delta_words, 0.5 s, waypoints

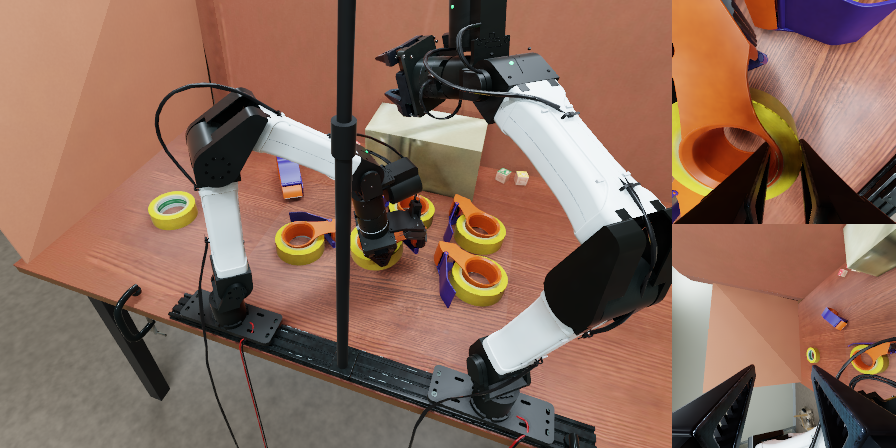R 82 282 676, -58 30 76, 33 94 -13, 56. L 94 649 621, 21 97 8, 15 4 -99, 28. Camera 733, 0 67 74, 100 0 0

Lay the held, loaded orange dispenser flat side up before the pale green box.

R down 1 tipaway 0 open 1 L left 6 down 7 near 3 ccw 1 tipleft 2 close 28
